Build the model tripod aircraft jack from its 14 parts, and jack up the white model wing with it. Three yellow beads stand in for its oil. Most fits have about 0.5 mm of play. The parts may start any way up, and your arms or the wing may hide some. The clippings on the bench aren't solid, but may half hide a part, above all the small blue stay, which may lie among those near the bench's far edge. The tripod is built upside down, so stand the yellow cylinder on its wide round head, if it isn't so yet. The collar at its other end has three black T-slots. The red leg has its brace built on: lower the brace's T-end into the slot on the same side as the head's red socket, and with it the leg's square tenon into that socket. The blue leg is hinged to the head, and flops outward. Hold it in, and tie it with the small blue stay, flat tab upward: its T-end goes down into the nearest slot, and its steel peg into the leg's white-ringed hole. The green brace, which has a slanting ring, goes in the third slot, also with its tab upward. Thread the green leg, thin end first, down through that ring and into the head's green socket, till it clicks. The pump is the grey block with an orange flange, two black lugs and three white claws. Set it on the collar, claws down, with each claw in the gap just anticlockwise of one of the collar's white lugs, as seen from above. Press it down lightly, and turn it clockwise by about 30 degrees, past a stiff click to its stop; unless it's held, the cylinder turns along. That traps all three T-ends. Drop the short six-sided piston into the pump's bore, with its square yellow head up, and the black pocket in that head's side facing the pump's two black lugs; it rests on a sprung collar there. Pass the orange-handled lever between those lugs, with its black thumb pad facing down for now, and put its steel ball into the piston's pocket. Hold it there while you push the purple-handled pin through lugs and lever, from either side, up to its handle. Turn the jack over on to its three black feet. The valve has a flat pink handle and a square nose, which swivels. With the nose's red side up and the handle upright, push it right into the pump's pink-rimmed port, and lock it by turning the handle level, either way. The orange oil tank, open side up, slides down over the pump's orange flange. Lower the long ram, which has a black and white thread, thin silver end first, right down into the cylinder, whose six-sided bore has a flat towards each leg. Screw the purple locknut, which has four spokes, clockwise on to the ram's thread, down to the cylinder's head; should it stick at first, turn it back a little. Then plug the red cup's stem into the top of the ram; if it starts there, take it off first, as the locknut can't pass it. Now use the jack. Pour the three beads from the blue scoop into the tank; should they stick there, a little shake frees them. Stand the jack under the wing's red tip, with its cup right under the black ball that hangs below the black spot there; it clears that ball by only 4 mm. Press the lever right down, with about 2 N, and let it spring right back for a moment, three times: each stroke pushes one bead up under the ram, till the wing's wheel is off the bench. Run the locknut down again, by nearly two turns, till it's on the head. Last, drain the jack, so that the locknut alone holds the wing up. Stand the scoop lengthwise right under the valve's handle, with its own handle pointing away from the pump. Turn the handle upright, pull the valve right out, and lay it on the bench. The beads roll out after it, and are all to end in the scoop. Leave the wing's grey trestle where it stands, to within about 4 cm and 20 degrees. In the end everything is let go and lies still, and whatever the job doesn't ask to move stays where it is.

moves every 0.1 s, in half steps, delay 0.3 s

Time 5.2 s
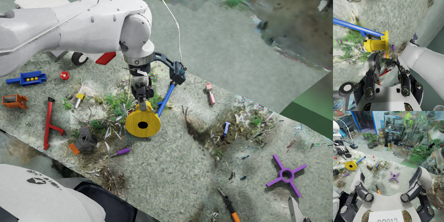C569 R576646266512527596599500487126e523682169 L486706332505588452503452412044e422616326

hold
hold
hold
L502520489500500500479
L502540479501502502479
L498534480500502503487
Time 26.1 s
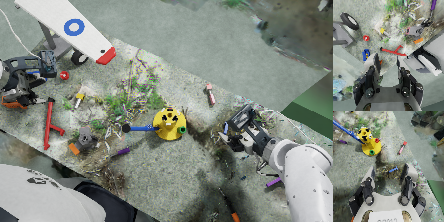C569 R545710320445558560574500567074e556624225 L415698338529595513535502407046e344582311

Re494486516 L486522498482446513500
L484524499484444512500
L486528498487444509500e495540528
L489532498490442507500e487548526
L489536495493440505500
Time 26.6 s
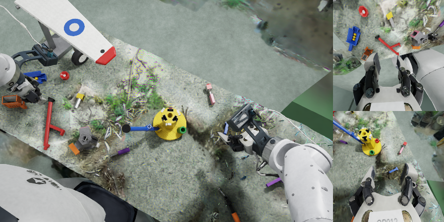C569 R545710320445558560574500567074e555622227 L410703337511599506576495435046e349586318

L489538498496442505500
Re493488515 L490558497503446500500
Re493488515 L490576500512448499500
L488582494511470502500e530542535
L494580495511494502500e557522538
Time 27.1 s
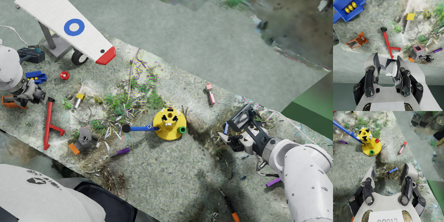C569 R545709320445557561574501567074e555622227 L406712338503600505599498484046e347596324

L494548499507502503500
L493520493
hold
hold
hold
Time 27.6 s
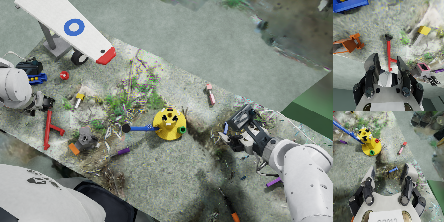C569 R545710320445558560574500567074e555621228 L405728338501599514600498501046e352606331

L503524500498500501480
L505546504500500503480
L504534502501500502486
L503520500e533498511
L502518503e534494510
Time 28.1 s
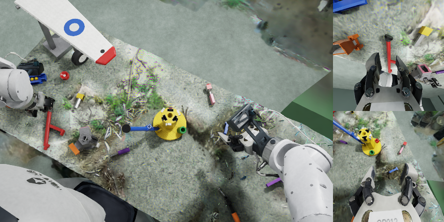C569 R545710320445558560574501567074e555621229 L405731338501599514600499501034e354606332

L496520505
L495520503
L497512500498500501474
L501504502500500500474
L501500502500500500486
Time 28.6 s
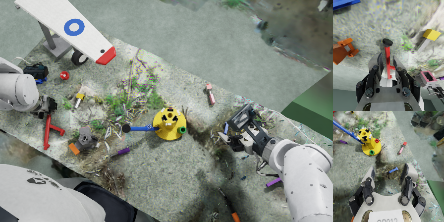C569 R545710320445558560574500567074e555621229 L406736339501599514600499501026e360608335

L501500502500500500490
L501500502500500500490
L503500500500500500490
L502486499
L500470500
L500462500e492466486
L500460500e492464486
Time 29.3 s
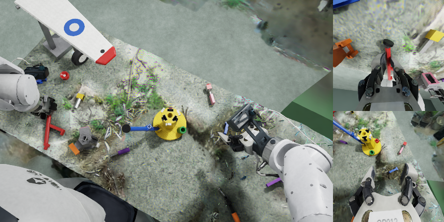C569 R545710320445558560574500567074e555621229 L405737339500599514600500501011e361609335

L500476500
L498490501
L497500500
hold
hold
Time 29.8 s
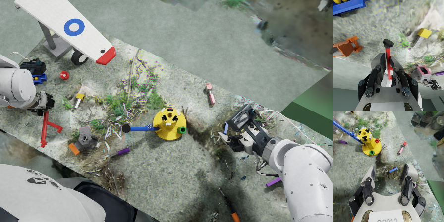C569 R545710320445558560574500567074e555621229 L406730339501599514600499501011e359603332

L492472513497508492490
L486446525497516485490
L475410547498522477490
L468388555496528471490
L470374561500526468490
L476370559504522468490e422468401
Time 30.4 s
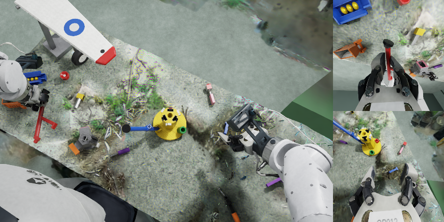C569 R545710320445558560574500567074e555621229 L404723342509599511599492491011e351598326

L498366546509514471490e441474410
L520366532513506474490
L536378531519486479490
L542392534523468484490
L513420552526456484490
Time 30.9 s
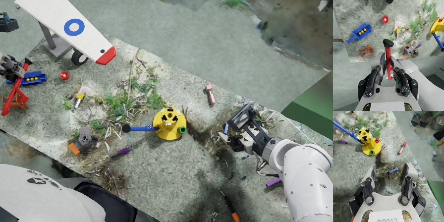C569 R545710320445558560574500567074e555621229 L401692352536593506590467471011e333587304

L480442573526450484490e470510458
L453462572521446485490e469518463
L451466566520446483490
L443476555520444486490
L440484547520444486490
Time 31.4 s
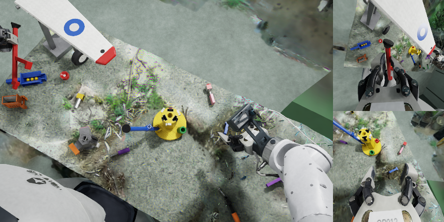C569 R545710320445558560574500567074e555621229 L402671366541582539590457495011e328584291

L439504531517446486490
L437518522517444486490
L450548506514444485490
L464572494513446484490
L505606479507458483490
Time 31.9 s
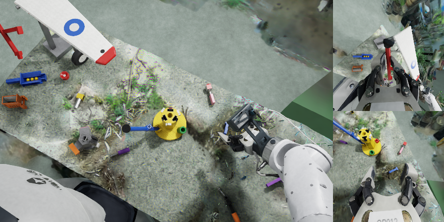C569 R545710320445558560574500567074e555621229 L387667380523568570577443530011e323590287

L536626472504470485490
L577624470500486486490
L593612476498494487490
L562564488499498491490
L521526492
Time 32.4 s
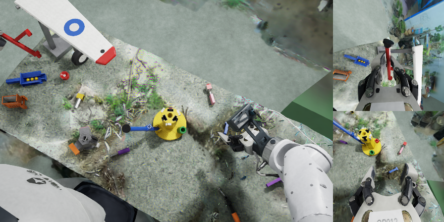C569 R545710320445558560574500567074e555621229 L385687379501557582553430548011e319612301

hold
hold
hold
L546528499502502496490
L591558497504506492490
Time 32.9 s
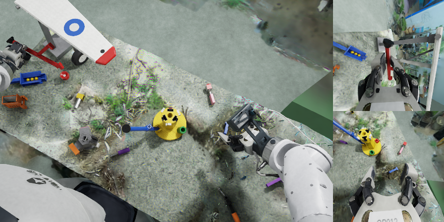C569 R545710320445558560574500567074e555621229 L395698376502558582549428549011e322637308

L622576489500510490490
L623568494501512492490
L631550495503518490490
L635538497506522491490
L636526499509526491490e577568504
L638522498509528491490e576558503
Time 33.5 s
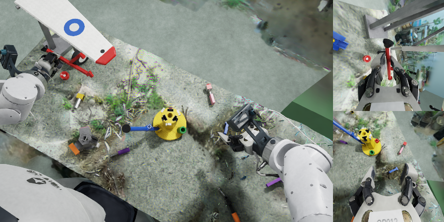C569 R545710320445558560574500567074e555621229 L419711376512554584549423542011e335661311

L635514497509530491490
L638506498512532489490
L637492496518538487490
L636486492521542488490
L628478490524544488490e553504519
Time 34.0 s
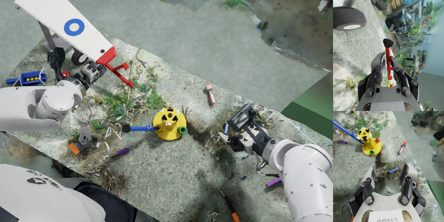C569 R545710320445558560574500567074e555621229 L454716375537544582550417523011e353675313

L624472488526546489490e553502516
L608470487530548486490
L598466487532548487490
L580468485535548490490
L570464482536546489490
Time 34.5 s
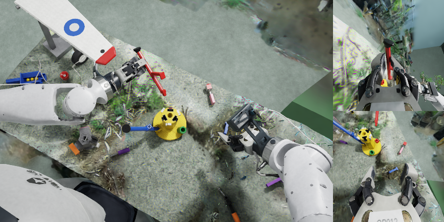C569 R545710320445558560574500567074e555621229 L488710372572521566541410485011e366676319

L551468481540544491490
L541470478541544493490
L525472477544542496490e533488511
L520472473545538498490e533488511
L507484468547530501490
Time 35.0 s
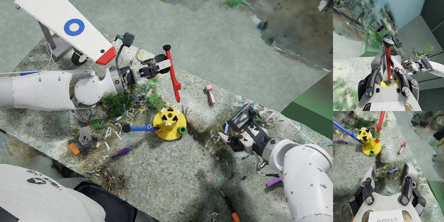C569 R545710320445558560574500567074e555621229 L506700366595495532515419443011e376672324

L497496458552526505490
L488514452545514505490
L483520458537502503490
L489514471517500503490
L495506486
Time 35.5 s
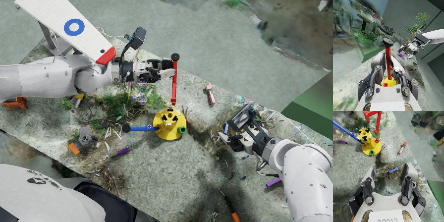C569 R545710320445558560574500567074e555621229 L509697356600490499495452413011e381669327

L500498500
hold
hold
L502502499
L502506496
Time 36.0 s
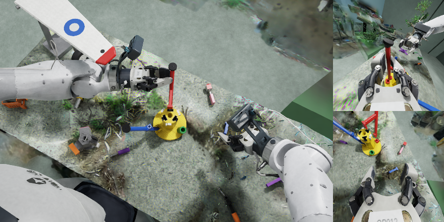C569 R545710320445558560574500567074e555621229 L507699352600492498495462408011e378668327

L502510496
L502512496
L500510497
L500508497
L500510497
L500510497
L500510497
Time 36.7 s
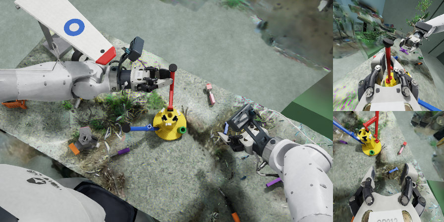C569 R545710320445558560574500567074e555621229 L507701352600492498495462408011e379669327

L500512497
L500516497
L499520496
L500500500500500500490
hold
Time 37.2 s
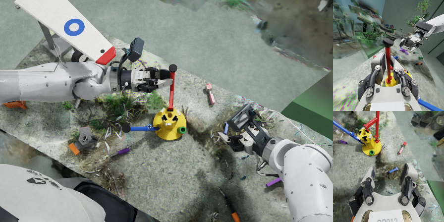C569 R545710320445558560574500567074e555621229 L508701352600491498495462408011e380670326

hold
hold
hold
L501496502
L501490502
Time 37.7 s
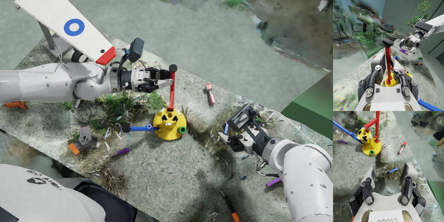C569 R545710320445558560574500567074e555621229 L508702352599490498495461408011e380670326

L500490500
L500492500
L501496502
L501496502
L501496502
L502494499
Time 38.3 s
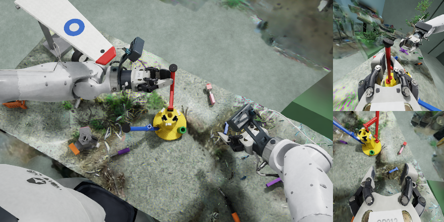C569 R545710320445558560574500567074e555621229 L508701352600491498495462408011e380669326

L502496499
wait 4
L499500498
L498502497501500502490
L498504497
L499506498
L499508498
L499512498
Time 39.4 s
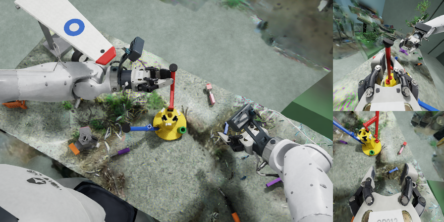C569 R545710320445558560574500567074e555621229 L508700352600491498495462408011e380669327

L499512498
L498514497
L498514497
L499516496
L499518496
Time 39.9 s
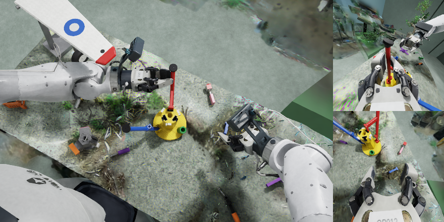C569 R545710320445558560574500567074e555621229 L508701352600491498495462408011e380670326

L499522496
L500500500500500500490
hold
hold
hold
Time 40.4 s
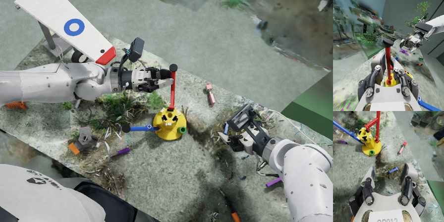C569 R545710320445558560574500567074e555621229 L508701352599489499494462408011e381670326

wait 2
L500496500
L500490500
L500490500
L501494502
hold
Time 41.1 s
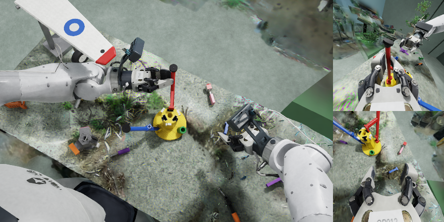C569 R545710320445558560574500567074e555621229 L508701352599490498495462408011e381670326

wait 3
L498500497
L495502493501500504490
L497504495
L499506498
L499508498
L500508497
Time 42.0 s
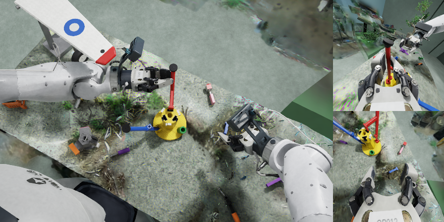C569 R545710320445558560574500567074e555621229 L508700352600491499495462408011e380669327

L499510496
L499512496
L499514496
L499516496
L499520496
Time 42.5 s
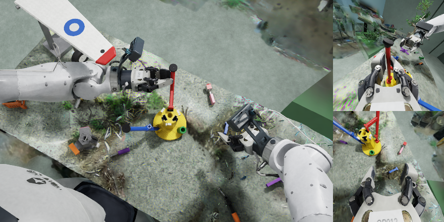C569 R545710320445558560574500567074e555621229 L508701352600491499496462407011e380669326

L497522495
L500500500500500500490
hold
hold
hold
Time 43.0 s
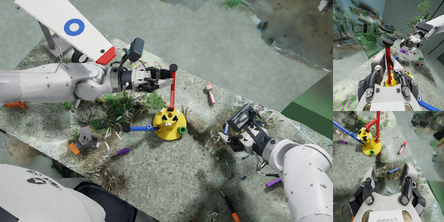C569 R545710320445558560574500567074e555621229 L508701352599490499495462408011e381670326

hold
L500496500
L500490500
L500490500
L500494500
hold
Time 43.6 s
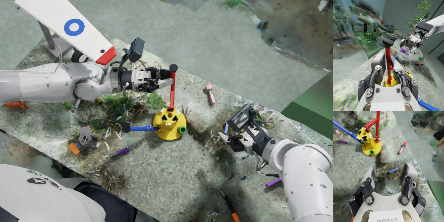C569 R545710320445558560574500567074e555621229 L508701352600490499495462408011e380670326

hold
L499500498
L498500497
L497500495498500501490
L497502495
L498504497
L499506498
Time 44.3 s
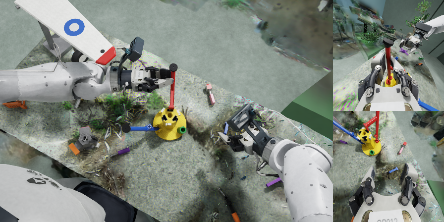C569 R545710320445558560574500567074e555621229 L508700352600490499495462408011e380669326

L499508498
L500508497
L501510494
L501510494
L501512494
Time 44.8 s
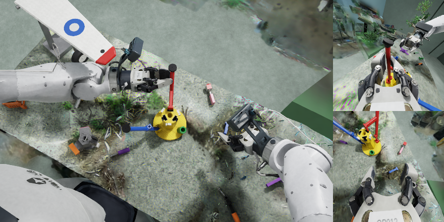C569 R545710320445558560574500567074e555621229 L507701352600491499496462408011e379669326

L501514494
L499518496
L498522494
L498524494
L500500500500500500490
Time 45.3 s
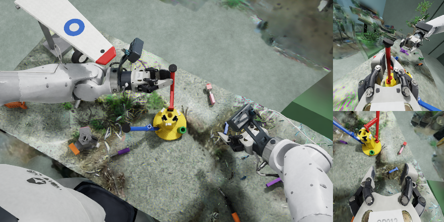C569 R545710320445558560574500567074e555621229 L508701352599490499495462408011e380670326

hold
hold
hold
hold
L500496500
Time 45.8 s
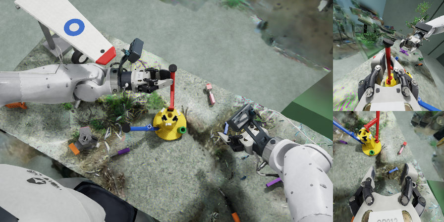C569 R545710320445558560574500567074e555621229 L508702352599489499495461408011e381670326

L500490500
L500492500
L501492502
L501496502
L500496500
hold
